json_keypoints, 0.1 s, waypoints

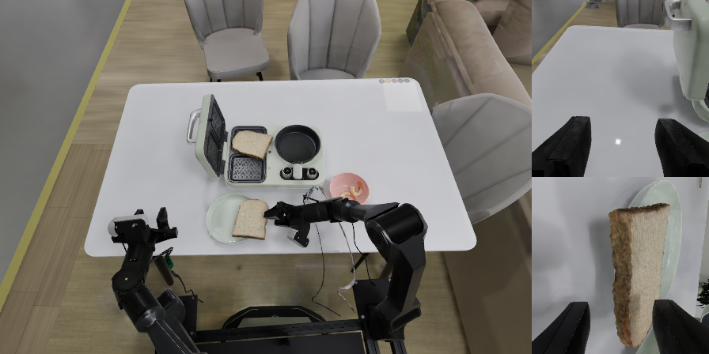R 283 11 48, 11 81 -57, 11 56 82, 41. L 227 334 218, 92 9 -37, 10 -100 -1, 44. Camera -84 15 957, 50 2 -87, 1 -100 -2
{"right": {"points": [270.4, -86.9, 116.4, 279.7, -6.2, 22.9, 286.6, 27.9, 72.9]}, "left": {"points": [115.7, 322.4, 263.1, 229.5, 301.9, 218.0, 223.5, 365.2, 218.8]}}

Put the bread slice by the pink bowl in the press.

{"right": {"points": [270.3, -76.7, 109.4, 280.5, 4.8, 17.1, 286.8, 37.7, 65.7]}, "left": {"points": [115.3, 322.3, 263.0, 229.0, 302.1, 218.0, 223.2, 364.1, 218.6]}}
